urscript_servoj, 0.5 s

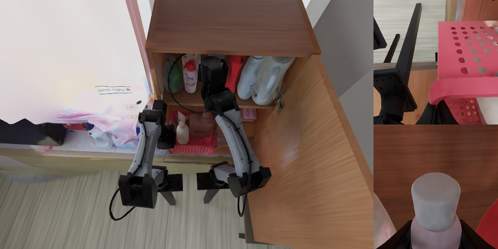R joints 17 67 83 -33 26 8, 354 -108 412, 95 -17 -27, -18 -98 0, 39. L joints -8 61 56 -83 18 -92, 139 67 145, -3 -31 -95, 99 -10 1, 3. Camera -196 11 972, 46 -1 -89, -5 -100 -1
servoj([0.3020, 1.1624, 1.4432, -0.5840, 0.4620, 0.1424]) # right
rq_move(155) # right
servoj([-0.1415, 1.0723, 0.9756, -1.4533, 0.3145, -1.6115]) # left
rq_move(246) # left

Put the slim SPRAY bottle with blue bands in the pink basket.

servoj([0.4212, 0.9684, 1.3943, -0.7699, 0.5087, 0.1600]) # right
rq_move(168) # right
rq_move(255) # left
